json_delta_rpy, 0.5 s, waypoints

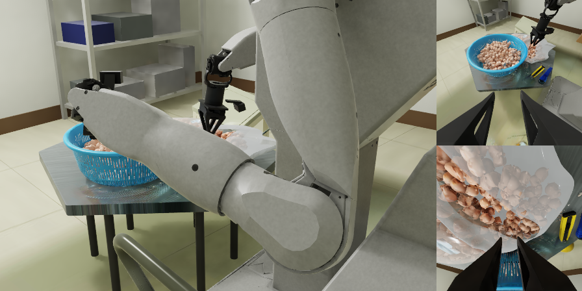R 482 -134 91, 8 15 -99, -87 49 0, 28. L 358 290 240, 55 -65 -53, -76 -65 0, 46. Camera -439 855 571, 62 -69 -36, -75 -66 -1

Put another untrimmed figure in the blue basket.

{"right": {"position": {"x": 3.8, "y": 6.5, "z": -5.6}, "rotation": {"roll": 0.1, "pitch": 0.0, "yaw": 0.1}}, "left": {"position": {"x": -0.4, "y": -0.6, "z": -0.1}, "rotation": {"roll": -0.2, "pitch": 0.0, "yaw": -0.1}, "grip": 0.53}}
